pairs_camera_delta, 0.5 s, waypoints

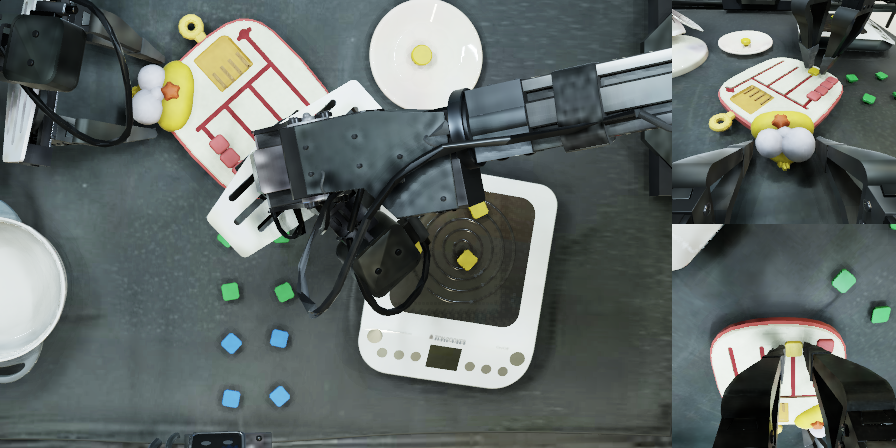R -48 -51 849, -15 -3 99, -73 68 -9, 12. L -158 -109 853, 81 14 57, -13 99 -6, 54. Camera 884, 11 0 -99

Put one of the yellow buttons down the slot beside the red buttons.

R: position x=+4 y=+4 z=+2 rotation rx=-0.1 ry=+0.2 rz=-0.1 grip=-12 | L: position x=+0 y=+1 z=+0 rotation rx=-0.1 ry=+0.1 rz=-0.1 grip=-40
